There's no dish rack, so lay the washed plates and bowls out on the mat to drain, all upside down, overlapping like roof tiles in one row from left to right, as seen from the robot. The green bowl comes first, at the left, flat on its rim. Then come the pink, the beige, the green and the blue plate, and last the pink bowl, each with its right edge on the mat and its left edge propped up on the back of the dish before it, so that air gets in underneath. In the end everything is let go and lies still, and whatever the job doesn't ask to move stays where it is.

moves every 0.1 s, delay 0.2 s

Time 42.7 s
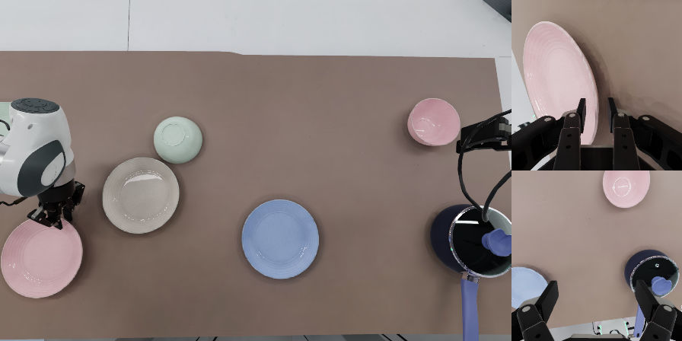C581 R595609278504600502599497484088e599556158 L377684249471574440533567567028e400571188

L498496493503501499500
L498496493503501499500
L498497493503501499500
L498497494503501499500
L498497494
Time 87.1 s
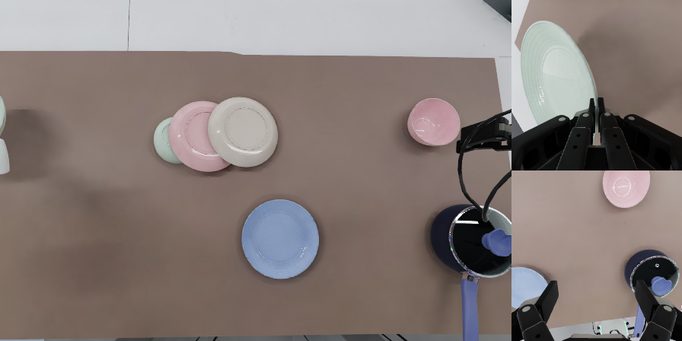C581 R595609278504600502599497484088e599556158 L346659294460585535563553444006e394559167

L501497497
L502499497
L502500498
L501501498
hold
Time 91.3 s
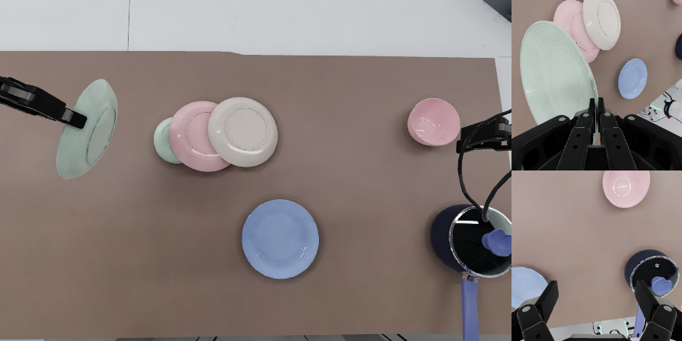C581 R595609278504600502599497484088e599556158 L432607290552584485579446471006e401568184

L536509521494492493495
L537511521494492493495
L540512522494491492495
L546511524494491491495
L538513521495492493495
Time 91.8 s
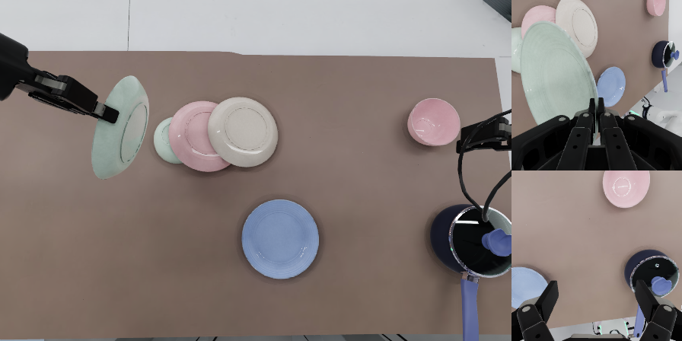C581 R595609278504600502599497484088e599556158 L446605292562577484573436477006e402569185

L539515520494492493495
L542516520494491492495
L548516520494491490495
L539517518494492492495
L541519517494492492495
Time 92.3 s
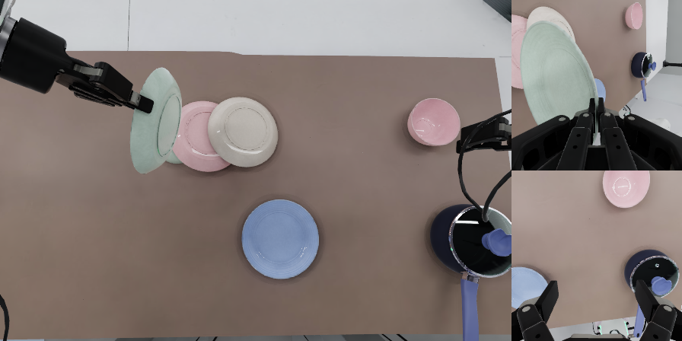C581 R595609278504600502599497484088e599556158 L460604296572568486566427482006e404570187

L542520518494491491495
L547520519494491490495
L539521517494492492495
L540523517493492492495
L541524519493492491495
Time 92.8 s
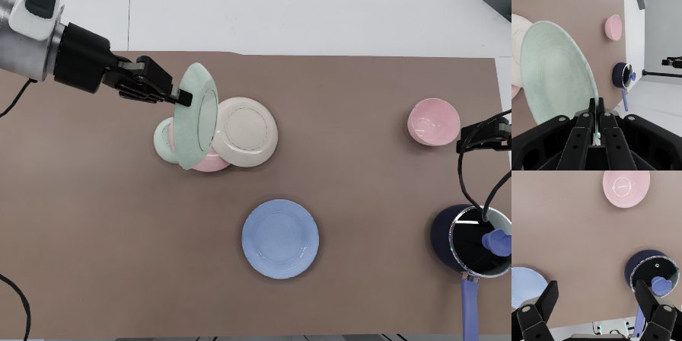C581 R595609278504600502599497484088e599556158 L476605299581558489557419486006e407571188

L546526520493491489495
L537525518494492492495
L538529518495493492495
L539530519495493491495
L543532520496493489495
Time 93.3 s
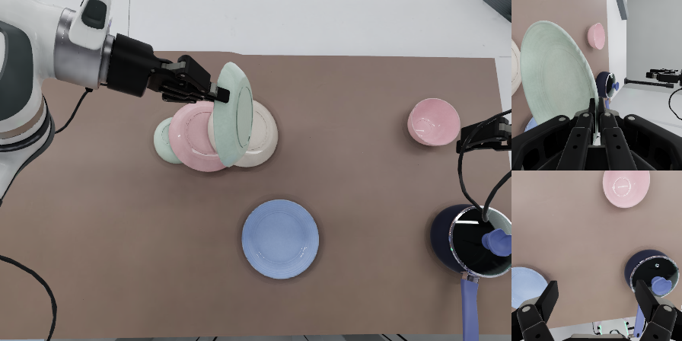C581 R595609278504600502599497484088e599556158 L490608301588547491547412492006e410573190

L535532518497494491495
L534537518497494491495
L534540519497493490495
L537543520497493489495
L530539517497494492495
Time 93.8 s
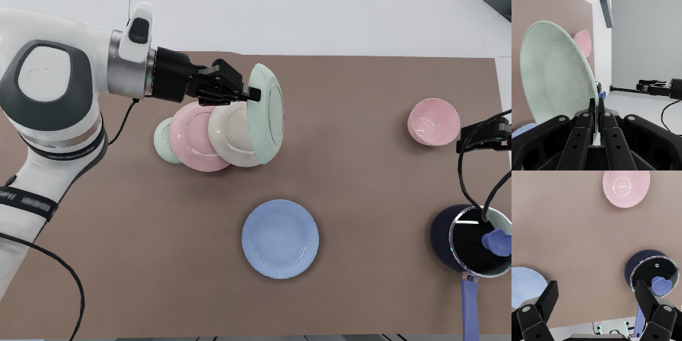C581 R595609278504600502599497484088e599556158 L503613304593535495535406496006e413576192

L528544517497494492495
L526548517498494491495
L527553518498493490495
L521548515498494493495
L517552515498494493495
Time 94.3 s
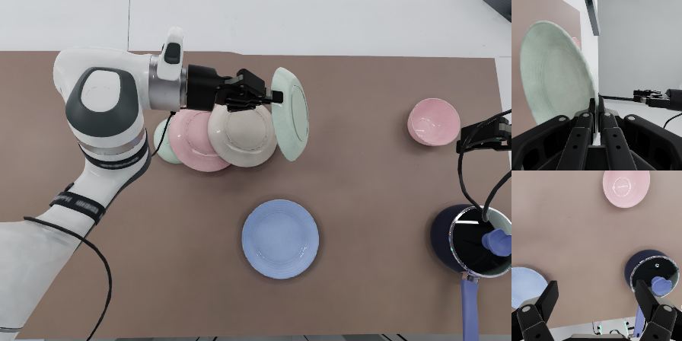C581 R595609278504600502599497484088e599556158 L514622307597523500523403498006e416581196

L513554514498495493495
L509548513498495494495
L506547512497496495495
L503544512497496495495
L501538511497496497495
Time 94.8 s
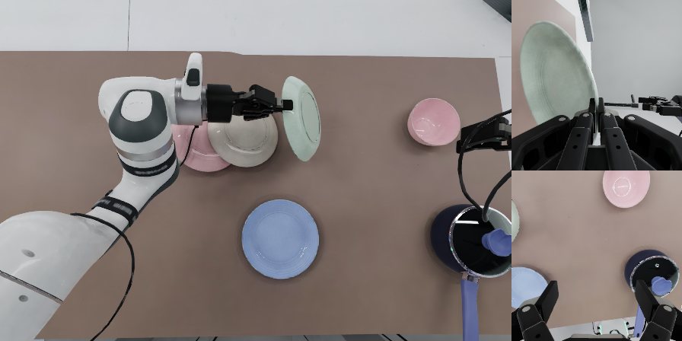C581 R595609278504600502599497484088e599556158 L520635309599514503514401498006e419586200

L501534510497496498495
L499529508497497500514
L497525507497497501510
L490527507497497508525
L483531506497497515516
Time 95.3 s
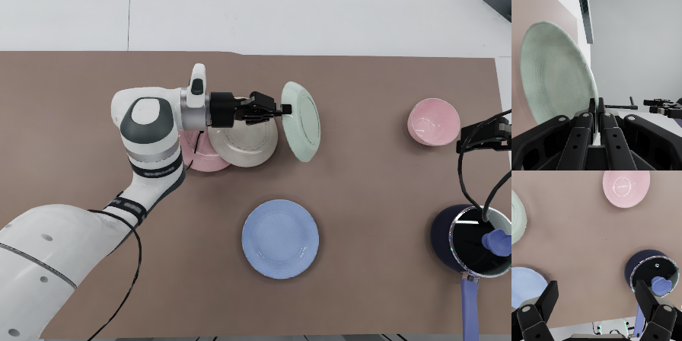C581 R595609278504600502599497484088e599556158 L520642310599511504511401499010e419590203

L479535504496498521527
L478535501495498525517
L481535500494497526528
L485536499494497527517
L490538498494497527529
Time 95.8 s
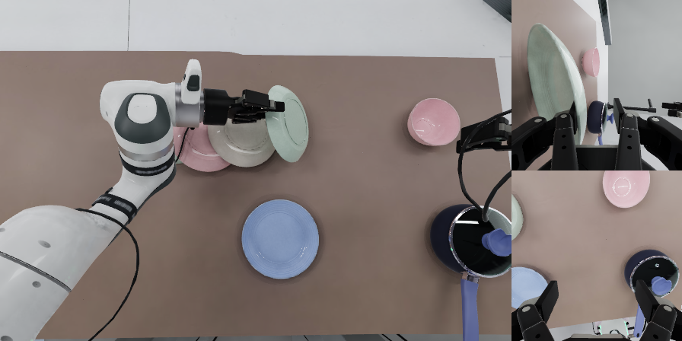C581 R595609278504600502599497484088e599556158 L515647312596527505527404498043e419588201

L492540499494497527517
L495541501495496526529
L498541504495496526517
L497540506496496526514
L495540507496496526500
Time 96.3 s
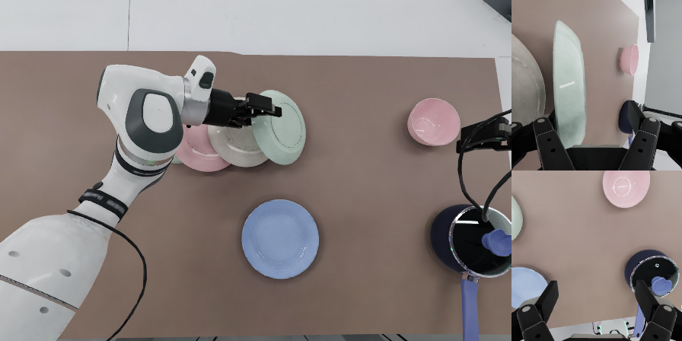C581 R595609278504600502599497484088e599556158 L512655310584555504555416500079e423586198

L492534510497496519500
L490530511498496513500
L487526511498496508500
L485523510498496506500
L484518508498497506500
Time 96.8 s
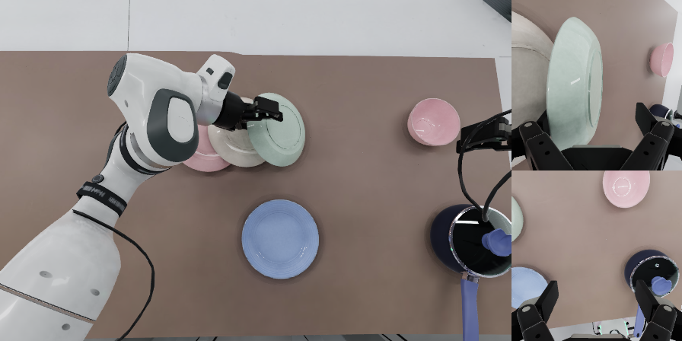C581 R595609278504600502599497484088e599556158 L510659309571571503571429502088e427586196

L484514505498497505500
L481505503497498509500
L478497501497498512500
L479481500496497518500
L482470500496497522500
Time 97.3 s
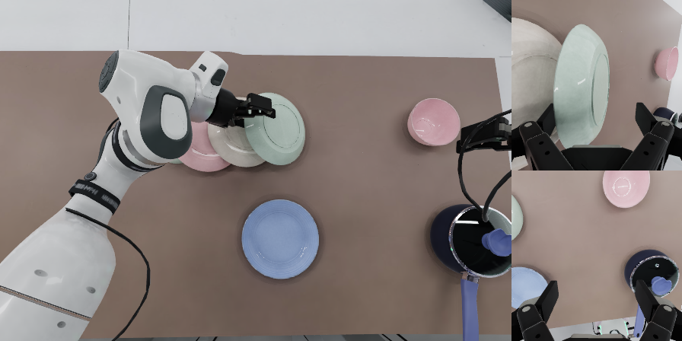C581 R595609278504600502599497484088e599556158 L506659311568573505573432501088e427585196

L488463500496496526500
L494462502497496528500
L498480505498496522500
L501500509499496515500
L501519513499496510500
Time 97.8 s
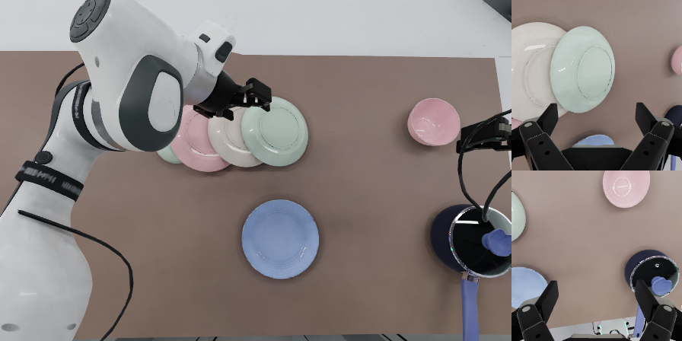C581 R595609278504600502599497484088e599556158 L500641308549587502587451502088e427583194

L500530513499496508500
L500529512499496507500
L502523509499497505500
L503514505499498504500
L502507502
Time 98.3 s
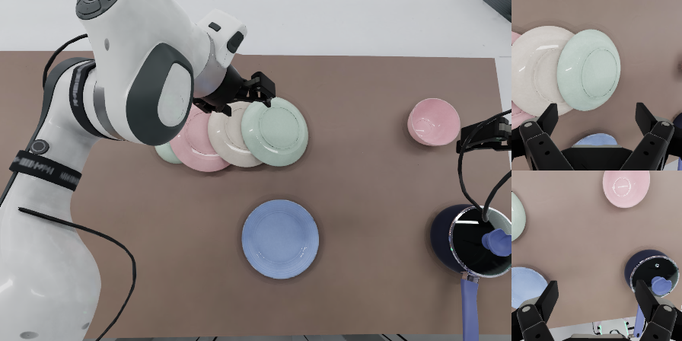C581 R595609278504600502599497484088e599556158 L499641310541591502591459505088e429587196

hold
L499498500
L498497499
L498498499
L498500498
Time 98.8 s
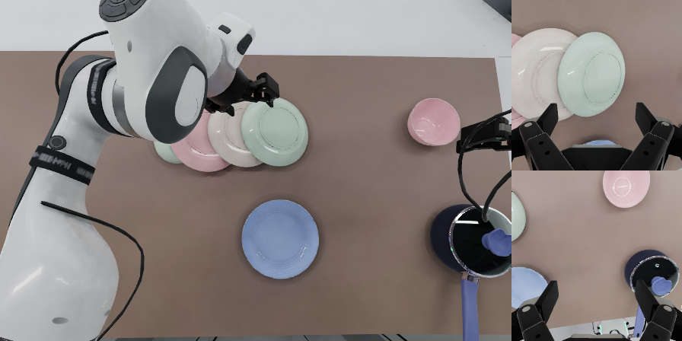C581 R595609278504600502599497484088e599556158 L500643311538592503592462506088e431591198

L499500498
L499500498
L499500498
L499500498
L499500498
L500500498
L500500498
L501500498
L501499498
L501499498
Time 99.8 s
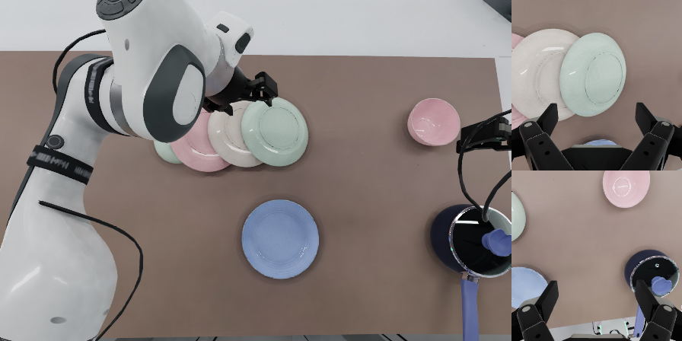C581 R595609278504600502599497484088e599556158 L500643311538592503592462507088e431591198

L500499498
L500498499
hold
hold
hold
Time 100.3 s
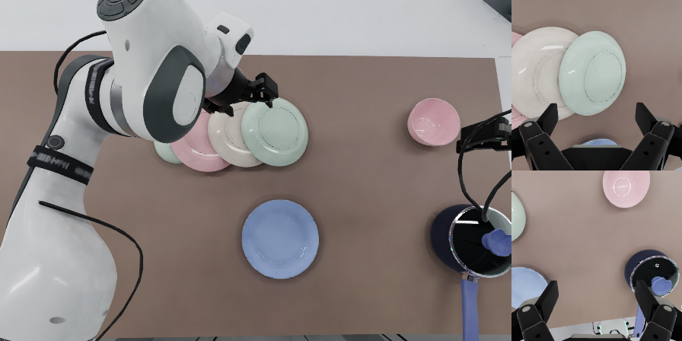C581 R595609278504600502599497484088e599556158 L500643311539592502592461507088e431590198

hold
hold
hold
R498499500500497503460 L494495499
R496499500500495505460 L488488497501501502500
R490501499501491509460 L475482492
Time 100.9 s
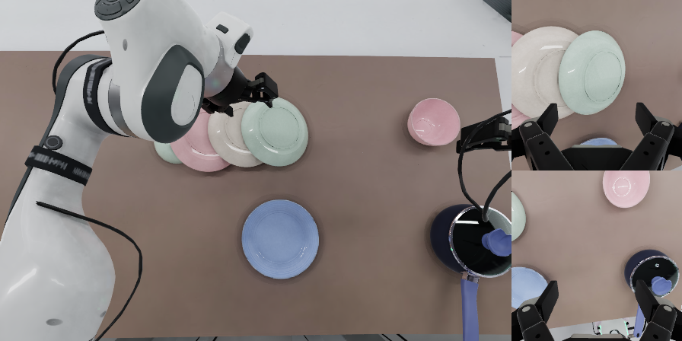C581 R595609278504600502599497484088e599556158 L500643310539592502592461507088e430589197

R485504498501488513460 L465479487500501503500
R488504498501490512474 L467483487
R485511495501489512481 L462484484499501503500
R480517493500488513494 L459487483500501503500
R477520491500488513500 L458488483500501503500
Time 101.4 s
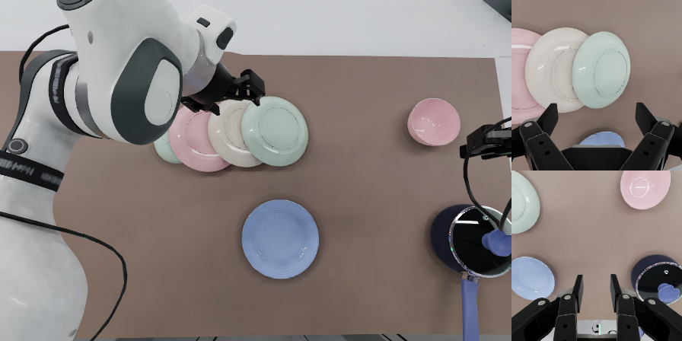C581 R591610278494600502600506495032e599556158 L492637309537593503593463507088e427584194

R473526488500488514500 L456488481500502503500
R471530486500487515500 L455487481
R471531484500487514500 L457487482
R471533482500488513500 L457487483500501502500
R469533481500489513500 L457488483
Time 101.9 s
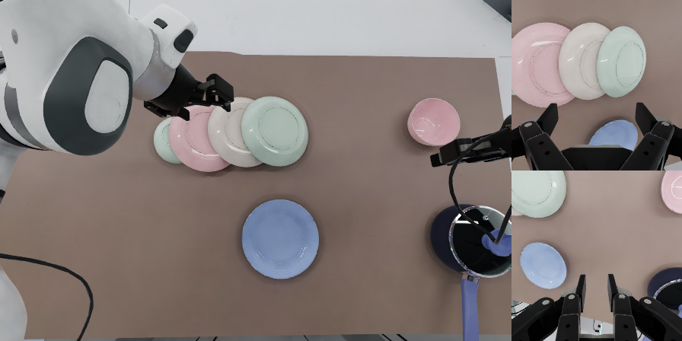C581 R582618276479598498597521510029e599556158 L477632303534594502594466507088e421574187

R467534481499489513500 L457488484
R474525484500492509500 L467491487500501502500
R474525485500492509500 L467490488
R472527485500492509500 L466489488
R469532484499491511500 L461488487500501502500
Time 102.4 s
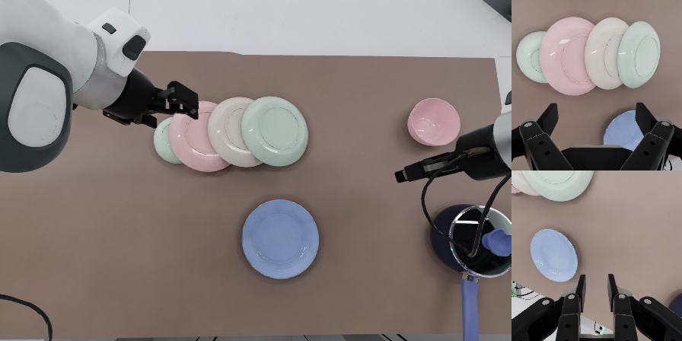C581 R572631272467594491591534522029e599556158 L463628298532595502594468507088e415567180

R476527488499493508500 L468489490
R475530489499493508500 L466487489
R473532490499493509500 L465486489500501502500
R469537489498492510500 L460485488
R476531492498494508500 L468488491
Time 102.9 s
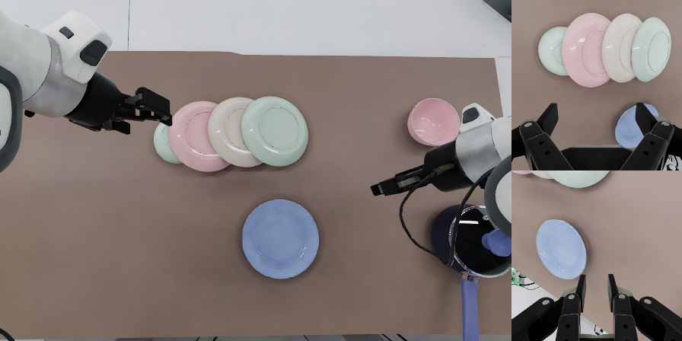C581 R564640266460590485585543530029e598556159 L452625294530595502595470507088e411564175

R476532492498494508500 L473487492501501502500
R474533492498493509500 L476487494501501503500
R471537490498492510500 L477485494500501503500
R476531492498494508500 L482488497
R476533492498495507500 L486491499
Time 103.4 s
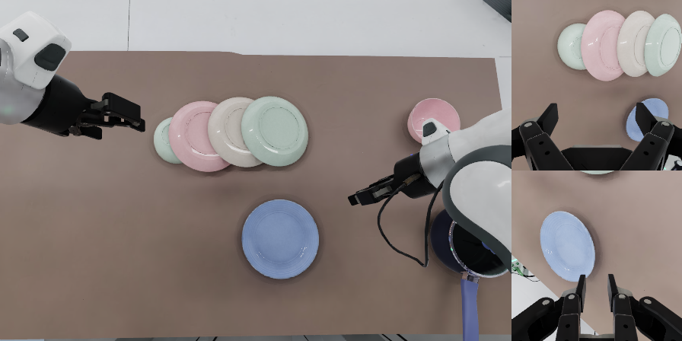C581 R555652262454586477578551536029e598557163 L442621290527596501596473506088e407561171

R477532492498495507500 L491494502
R477531491498494508500 L493496503
R478529492498495507500 L494496503
R483522495499496506500 L494496503
R485519497499497505500 L495496503
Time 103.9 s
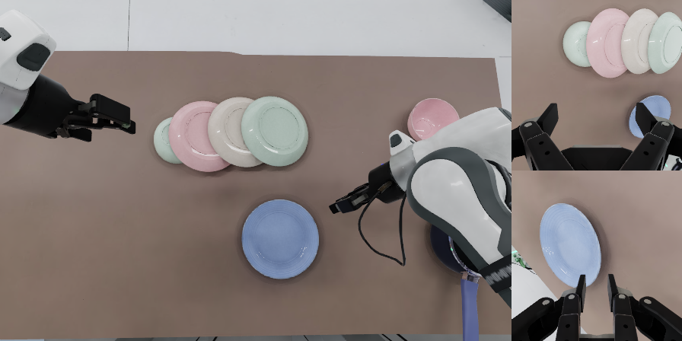C581 R548663258451582470571558539029e597560169 L439619289527596501596473507088e406561170

R487515497499498505500 L497496503
R488514498500498505500 L500496503
R489513498500498505500 L502497502
R489512498500498505500 L502499502
R489512498500499504500 L502501502
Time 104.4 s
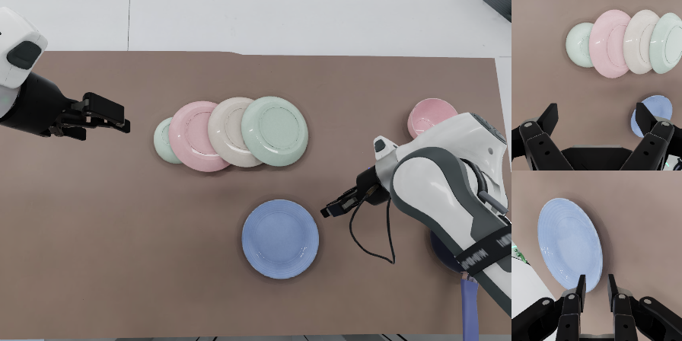C581 R545669256449579466568561541029e597561173 L437618289527596501596473506088e405561170

R489512498500499504500 L501502502
R490511499500499504500 L500502502
R491509499500499504500 L499502502
R492507500500500503500 L499502502
R493505501500501503500 L500502502
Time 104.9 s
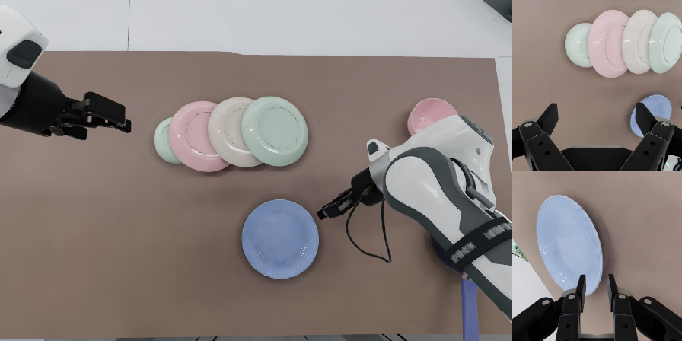C581 R543672255449578464565563542029e596562175 L438617289527596501596473505088e406561170

R493503501 L500502502
R493503502 L500501502
R494503502
R495503501
R497503500
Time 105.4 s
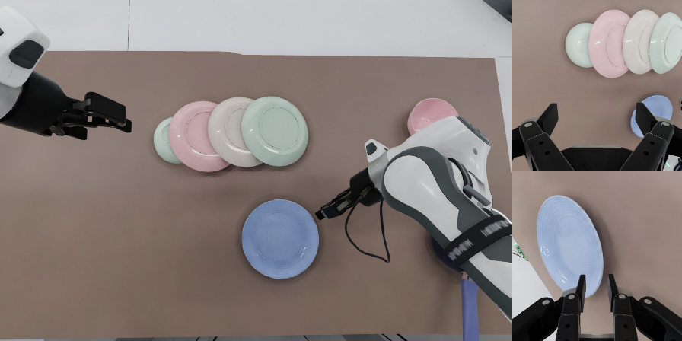C581 R543673255447577464565564542029e596563176 L438618289526597501596474506088e406561170

R498502500
hold
hold
hold
hold
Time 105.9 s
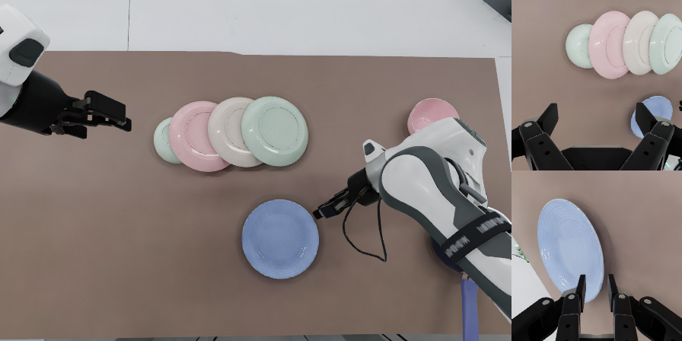C581 R541674255446576464564565542029e596563177 L438618290526597501596474506088e406561170

R498508498
R496516497
R490522492
R484525489
R482521488
R482516488
R487509491
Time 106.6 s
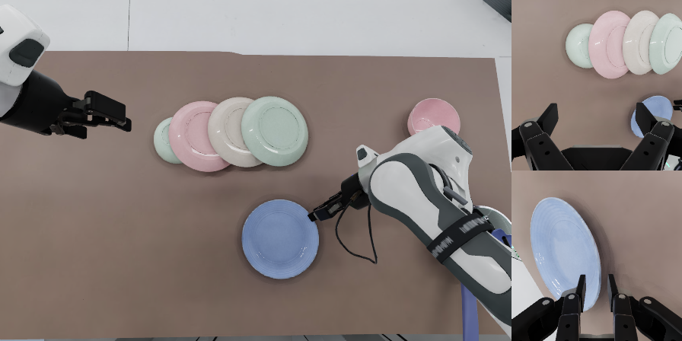C581 R538680253446576464564565542029e595564178 L437618290526597501596474506088e406561170

R491505494
R495502496
R497501498
R498500498
hold
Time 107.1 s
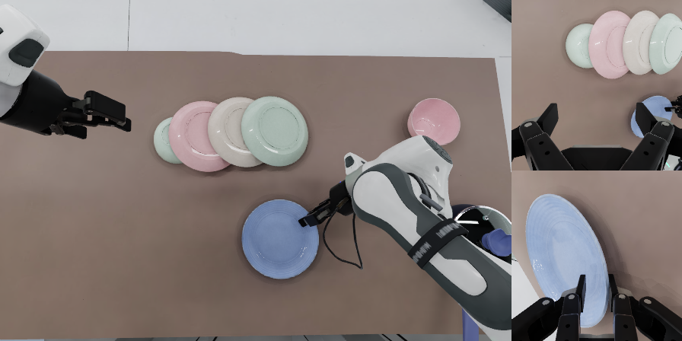C581 R534683250446576464564565542029e594564178 L437618290526597501596474506088e406561170

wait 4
R499499499500500500472
R500499500500500500472
R500499500500500500473
R500499500500500500489
R500499500500500500493
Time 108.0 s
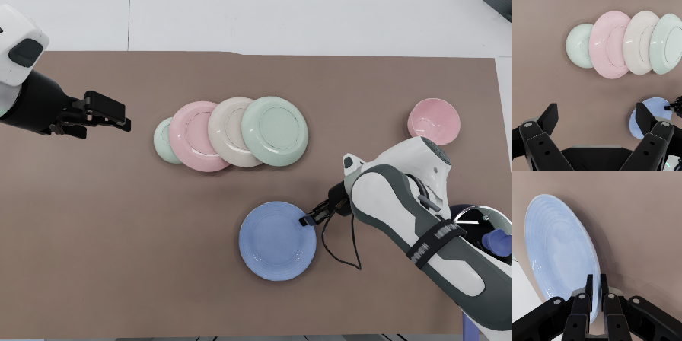C581 R533683250446576464564565542010e594564178 L437618290526597501596474506088e406561170

R501499500500500500493
R501499500500500500493
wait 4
R501494500
R501489500
R501476500501500498493
R501465500502500497493
R501447499503500494493
R502435497504500491493
R504437496505499489493
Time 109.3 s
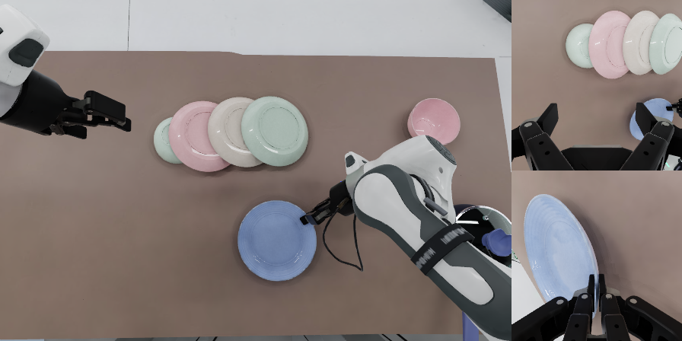C581 R533679251446577466564564543007e594563175 L437618290526597501596474506088e406561170

R506444496505499488493
R506465496503499490493
R507484497501499492493
R507497498499499493493
R508504499498499494493
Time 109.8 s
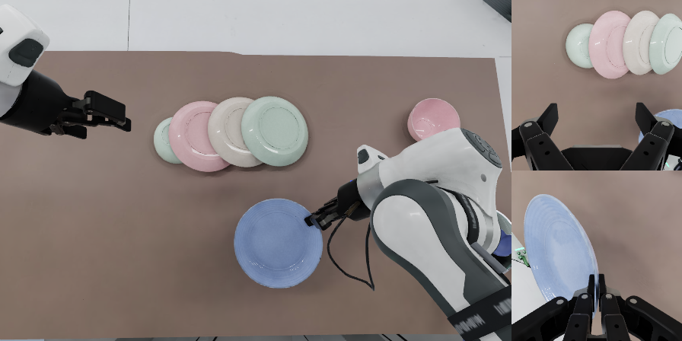C581 R532658250451583472568556547007e594557162 L437618290526597501596474506088e406561170

R507504499498499495493
R507504499498499495493
R505503500498499496493
R502501501498500497493
R500500503
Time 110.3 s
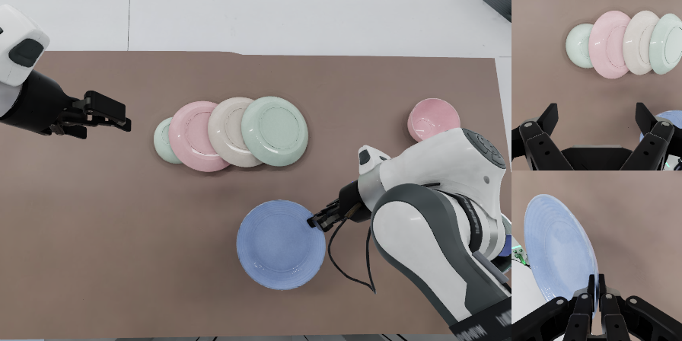C581 R534658249454584471570554547007e594557161 L437618290526597501596474506088e406561170

R498499504
R499499504
R499500503
hold
hold
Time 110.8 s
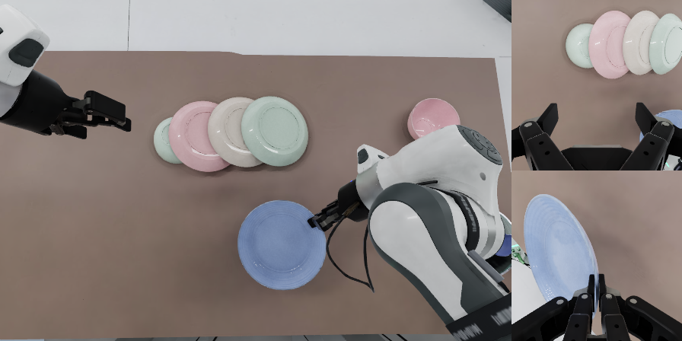C581 R534658250456585470571553546007e594557162 L437618290526597501596474506088e406561170

hold
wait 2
R503493500503500497493
R505488502505500494493
R507478506508500490493
R508470507511500486493
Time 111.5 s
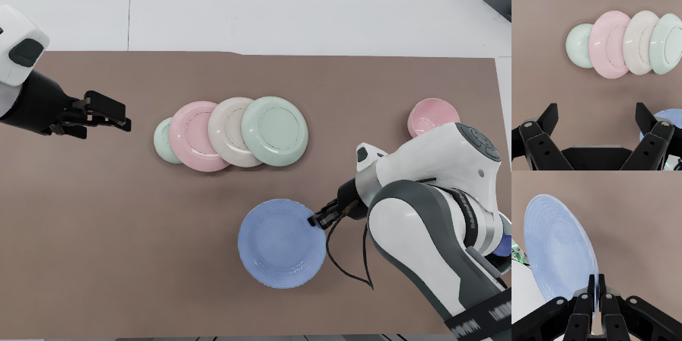C581 R534659251457585470571552547007e593557162 L437618290526597501596474506088e406561170

R510463510514500483493
R510459512516500480493
R510460515517500479493
R509463517517501479493
R509467520516500480493
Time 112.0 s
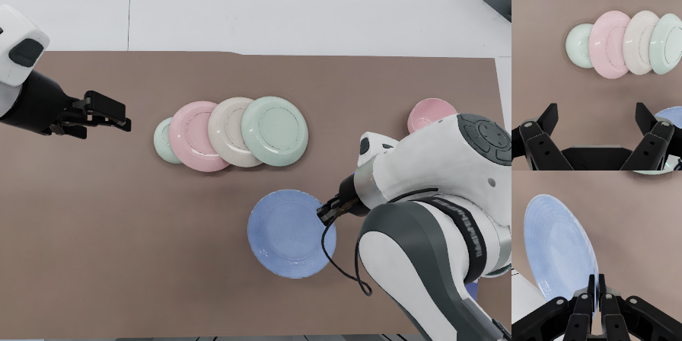C581 R538649256477596482580529553007e593556158 L437618290526597501596474506088e406561170

R509470523515500480493
R508473525515500480493
R506475527515500479493
R503479530515499479493
R500482533514499479493
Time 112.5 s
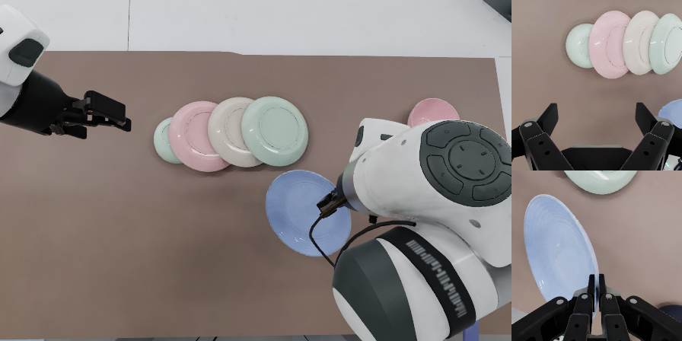C581 R543637265506600503583493555007e591556156 L437618290526597501596474506088e406561170

R498486536514499480493
R497489538513499480493
R496491539513499480493
R495493539513499480493
R493495539513499480493
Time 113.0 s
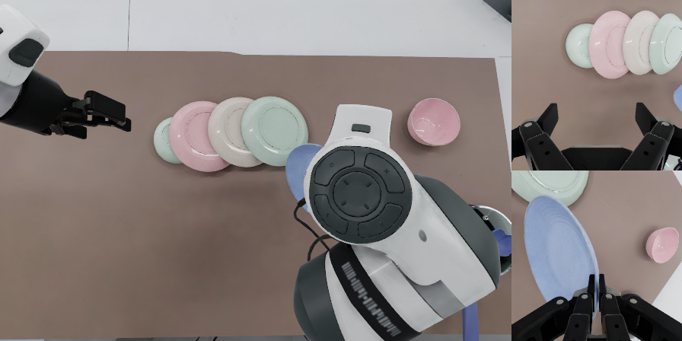C581 R547629277535591523576458550007e587558161 L437618290526597501596474506088e406561170

R492497538513499480493
R491500538514499480493
R491502538514499480493
R491506538513499479493
R491509537513499479493
